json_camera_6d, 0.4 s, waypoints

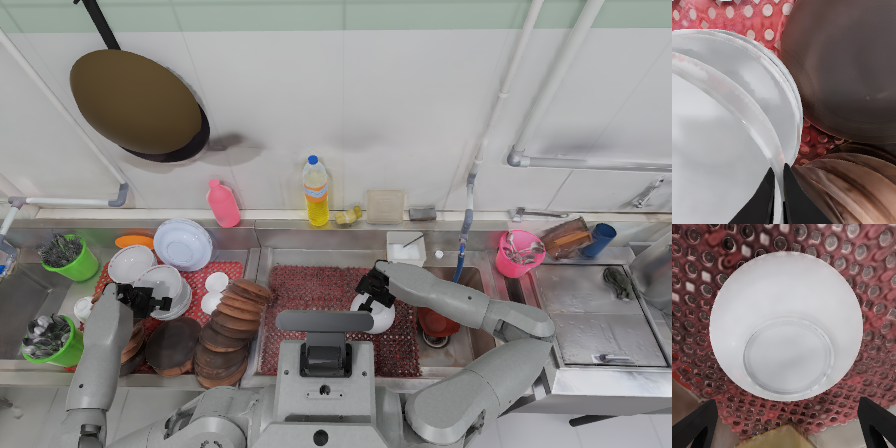R 141 267 1337, 1 56 83, -86 -42 29, 89. L -641 294 1304, 4 41 91, -6 91 -41, 5. Camera 1651, -2 -57 -82
{"right": {"position": [0.141, 0.267, 1.337], "rotation": [-0.510, 0.717, -0.476, -0.860, -0.418, 0.293], "gripper": 0.089}, "left": {"position": [-0.641, 0.294, 1.304], "rotation": [0.998, 0.037, -0.059, -0.059, 0.910, -0.411], "gripper": 0.005}}

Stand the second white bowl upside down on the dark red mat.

{"right": {"position": [0.141, 0.267, 1.337], "rotation": [-0.510, 0.717, -0.476, -0.860, -0.418, 0.292], "gripper": 0.090}, "left": {"position": [-0.639, 0.287, 1.302], "rotation": [0.997, 0.042, -0.061, -0.063, 0.916, -0.396], "gripper": 0.000}}
